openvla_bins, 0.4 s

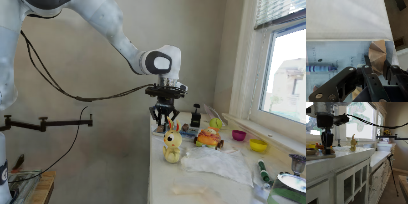R 40 114 779, -12 98 14, -93 -15 32, 22. Camera 248, 8 -99 -14

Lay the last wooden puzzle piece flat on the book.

127 128 128 129 127 129 0
